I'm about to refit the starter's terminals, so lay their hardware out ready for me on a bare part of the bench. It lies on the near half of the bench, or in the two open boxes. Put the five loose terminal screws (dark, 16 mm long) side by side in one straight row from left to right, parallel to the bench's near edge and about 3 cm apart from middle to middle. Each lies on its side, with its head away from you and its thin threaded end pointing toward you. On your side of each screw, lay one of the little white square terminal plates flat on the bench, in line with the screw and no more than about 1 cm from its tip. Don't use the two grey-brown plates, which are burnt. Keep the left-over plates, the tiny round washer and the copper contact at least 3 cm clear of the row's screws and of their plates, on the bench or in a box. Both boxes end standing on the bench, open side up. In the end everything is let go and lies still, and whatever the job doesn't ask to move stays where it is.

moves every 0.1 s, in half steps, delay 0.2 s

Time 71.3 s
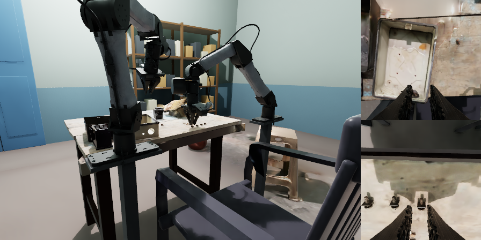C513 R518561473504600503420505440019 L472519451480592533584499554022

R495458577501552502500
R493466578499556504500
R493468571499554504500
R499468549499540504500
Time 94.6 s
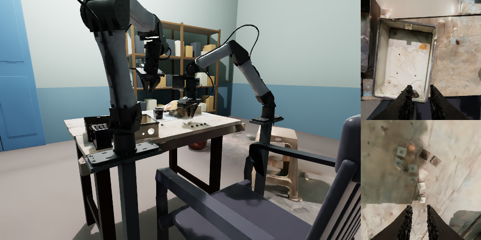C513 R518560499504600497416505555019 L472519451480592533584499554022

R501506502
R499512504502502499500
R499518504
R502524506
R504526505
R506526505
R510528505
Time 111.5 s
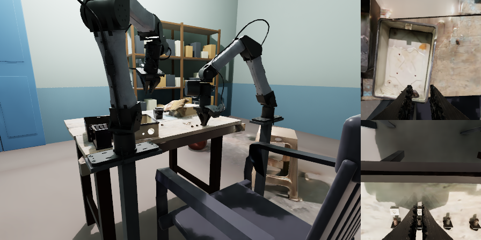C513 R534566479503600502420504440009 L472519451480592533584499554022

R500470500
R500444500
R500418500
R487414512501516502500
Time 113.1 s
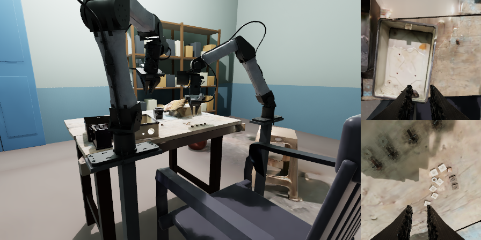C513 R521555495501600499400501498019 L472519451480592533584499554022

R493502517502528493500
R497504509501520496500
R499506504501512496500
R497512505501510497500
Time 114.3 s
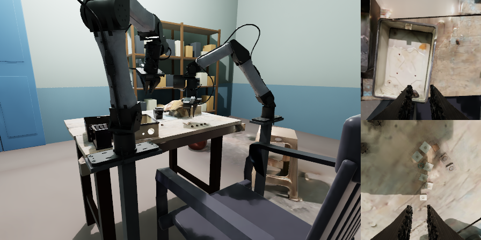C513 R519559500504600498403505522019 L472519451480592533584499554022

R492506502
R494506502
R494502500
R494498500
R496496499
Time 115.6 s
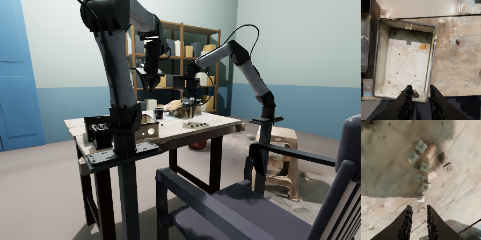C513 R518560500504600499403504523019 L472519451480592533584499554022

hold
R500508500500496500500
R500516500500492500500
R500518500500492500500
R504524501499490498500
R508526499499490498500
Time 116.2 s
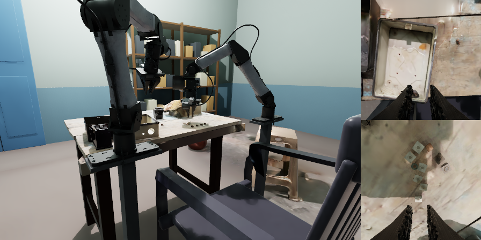C513 R517561500503600499403503523019 L472519451480592533584499554022

R511530501501490496500
R515534500501492496500
R515536500500492494500
R516532499500492494500
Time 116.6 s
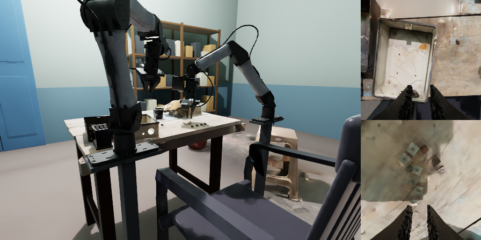C513 R516562500501600499402501522019 L472519451480592533584499554022

R516526499500492494500
R516520499501492496500
R516518499501494496500
R518516498500494494500
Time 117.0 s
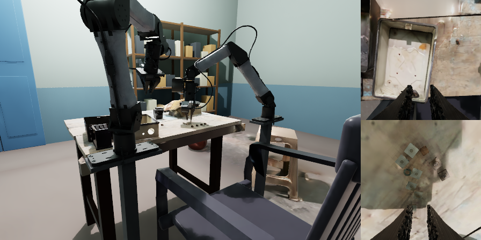C513 R516564500501600499402502521019 L472519451480592533584499554022

R518514498500494494500
R515512500501494496500
R510508499
R504504499
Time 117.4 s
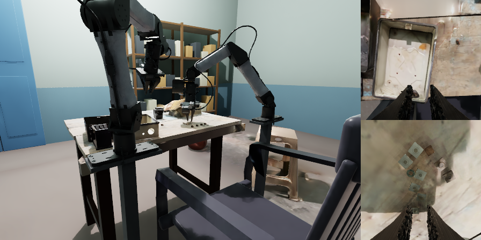C513 R517566500503600500402503520019 L472519451480592533584499554022

hold
hold
R503500501500500500480
R503500501500500500480
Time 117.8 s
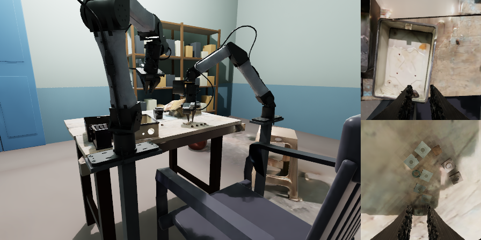C513 R518566500504600500402504518019 L472519451480592533584499554022

R500500500500500500493
R500500500500500500493
R500500500500502500493
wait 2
R500486500
R500472500
R499448498
R499422498500500500493
R505414482499486503493
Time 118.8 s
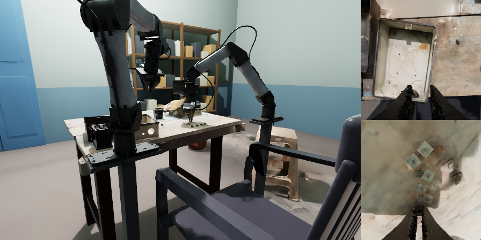C513 R519566500504600500402504518008 L472519451480592533584499554022

R514418466499474503493
R527432452500460500493
R527442439500452500493
R531454438500448500493
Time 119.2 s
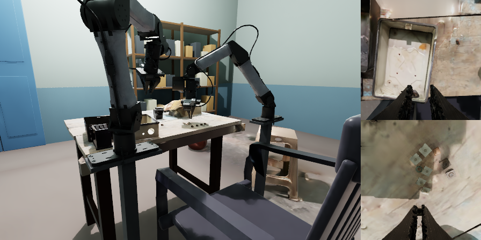C513 R518561499504600500401504511008 L472519451480592533584499554022

R536462440500448500493
R539464444500448500493
R533462444499448503493
R526462442499446503493
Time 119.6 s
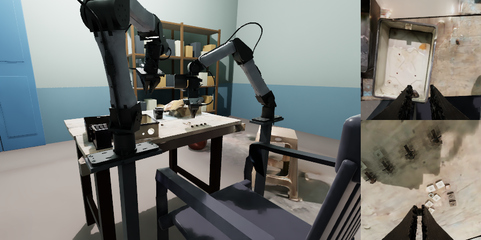C513 R521559489505600501401505485008 L472519451480592533584499554022

R524464442499446504493
R525468446499450504493
R525468452499456504493
R515466462497464505493
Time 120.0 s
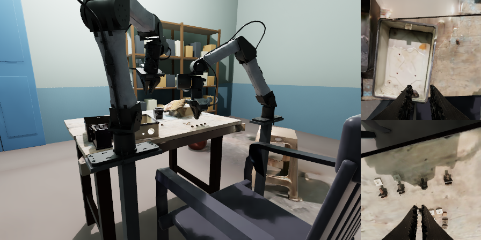C513 R526558479506600503410507456008 L472519451480592533584499554022

R507466475496476508493
R504474486496486508493
R501482491498492507493
R499484490496494508493
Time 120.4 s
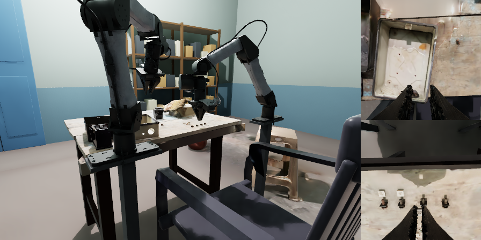C513 R528558475506600504418507444008 L472519451480592533584499554022

R496486489496496508493
R496490489496496508493
R496492489496496508493
R496490489498496507493
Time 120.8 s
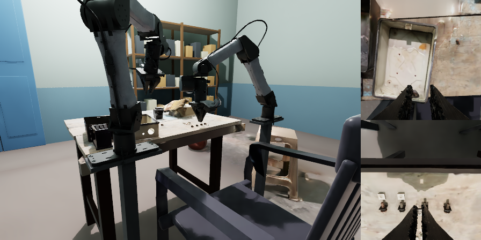C513 R528560475506600504419507442008 L472519451480592533584499554022

R497486490497498505493
R497482490497498505493
R498482492
R498482492
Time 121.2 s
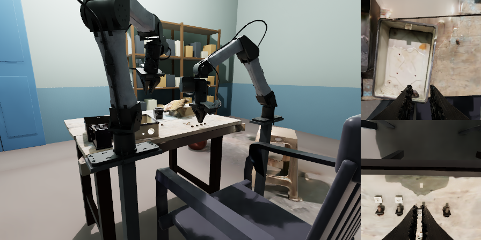C513 R528561474505600504420506441008 L472519451480592533584499554022

R498482492
R498482494
R498484494
R497484497
R499486496
R499492498
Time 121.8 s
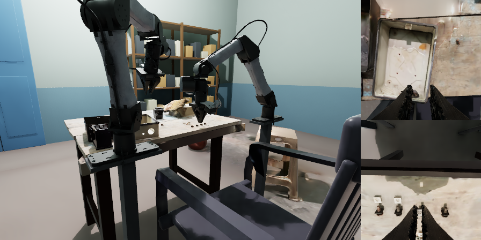C513 R528561474504600504420505440008 L472519451480592533584499554022

hold
hold
hold
R500510500
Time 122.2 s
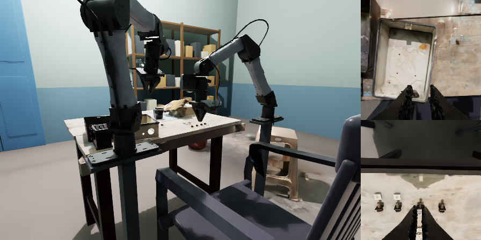C513 R528559474503600503420504440008 L472519451480592533584499554022

R499520503
R499520503
R499528504497502499493
R499532504
R499536504
R499532503
R501536502
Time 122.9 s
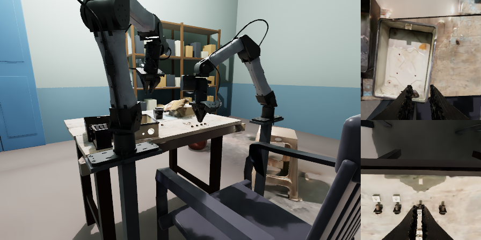C513 R528560474502600503420503440008 L472519451480592533584499554022

R501540502
R503540501
R503536501
R503534503
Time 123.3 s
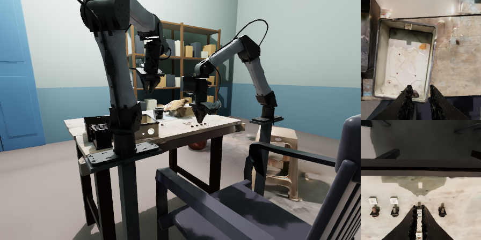C513 R527561474501600503420502440008 L472519451480592533584499554022

R503532503500502494493
R505532503500502494493
R505530503500502494493
R505522503
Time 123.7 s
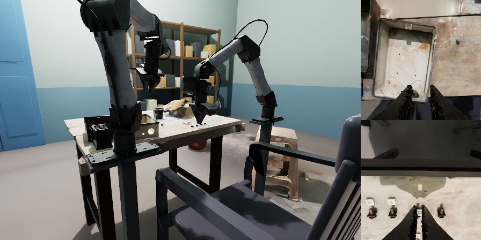C513 R527563474500600503420502440008 L472519451480592533584499554022

R503510501
hold
hold
hold
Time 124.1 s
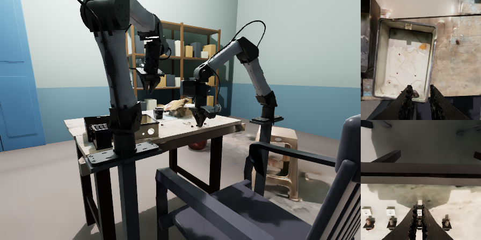C513 R528566473503600503420504440008 L472519451480592533584499554022

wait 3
R501498502500500500514
R500496500500500500512
R500482500500500500510
R500470500
R500444500
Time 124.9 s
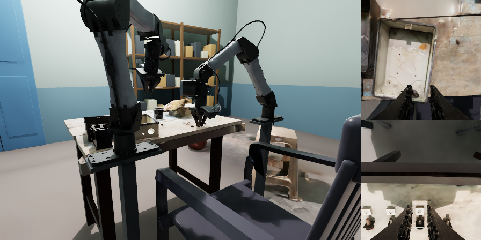C513 R528566474503600503420504441019 L472519451480592533584499554022

R499418503
R490414516498516501500
R485422532499532503500
R487440544500544500500
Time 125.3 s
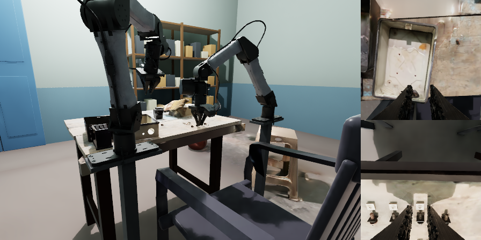C513 R527563474504600503419505441019 L472519451480592533584499554022

R486450548500552500500
R483458545501554502500
R481466546500556500500
R481472546500556500500
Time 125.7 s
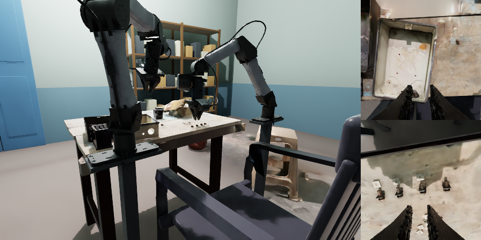C513 R524558481504600501409504458019 L472519451480592533584499554022

R479476546500556500500
R481486546501556496500
R483492545500556494500
R484498543501554496500
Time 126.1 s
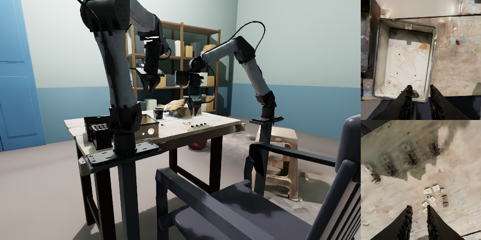C513 R520555489502600500401502488019 L472519451480592533584499554022

R489500537501548496500
R491500530501540496500
R491496518501528497500
R493500511501520497500
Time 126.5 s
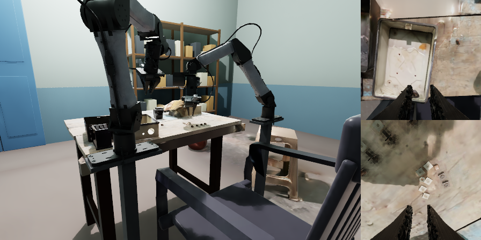C513 R518557495503600499400503509019 L472519451480592533584499554022

R495502506501514497500
R495506506501512497500
R494508508502510499500
R492508509501510502500
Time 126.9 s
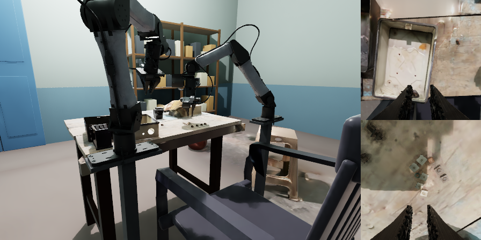C513 R517559497505600499402505519019 L472519451480592533584499554022

R490508507501510502500
R489508506501508502500
R492508502
R492504501
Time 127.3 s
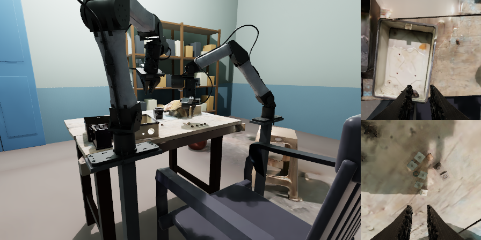C513 R517559498505600499403505522019 L472519451480592533584499554022

R492502501
R492502501
R492502501
R494502500
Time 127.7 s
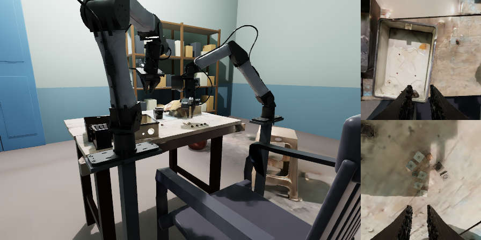C513 R517560498505600499403505523019 L472519451480592533584499554022

R494500500
R494498502
R496498501
R496496499
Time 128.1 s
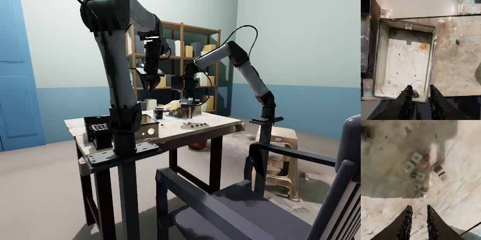C513 R517561498505600499403505524019 L472519451480592533584499554022

R496496501
R496496501
R496496501
R496496501
R496496501
R496496501
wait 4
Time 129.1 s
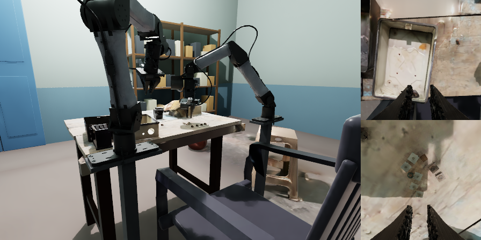C513 R516560498504600499403504524019 L472519451480592533584499554022

R502510499
R504518499502502499500
R502518499
R504524499
R508528499
R512532498
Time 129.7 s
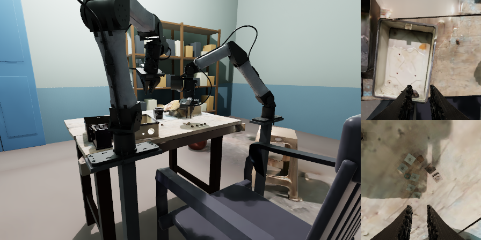C513 R515561498503600498403503525019 L472519451480592533584499554022

R515536500
R514536498
R512532498
R512524498
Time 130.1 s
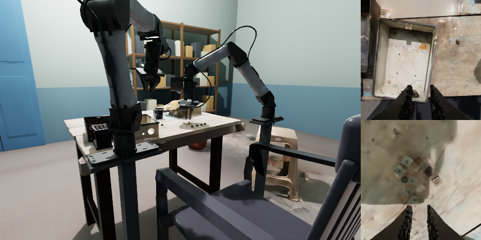C513 R515563498502600499403503525019 L472519451480592533584499554022

R512518498
R514516498
R515516500
R516516499
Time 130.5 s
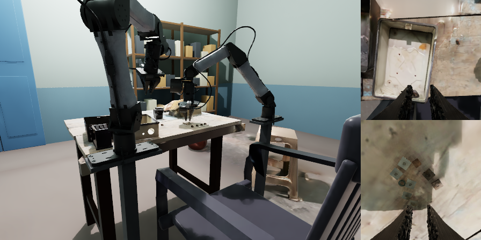C513 R514565498502600499403502525019 L472519451480592533584499554022

R515514500
R506508500
hold
hold
